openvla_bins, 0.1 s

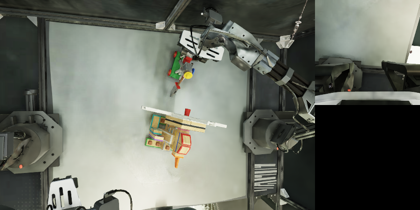R 113 -181 666, -25 -3 97, -92 -30 -24, 38. L -229 232 479, -23 1 97, 10 99 1, 53. Camera 711, 24 3 -97

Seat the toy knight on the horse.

129 128 123 128 128 128 184 134 129 117 137 129 121 251
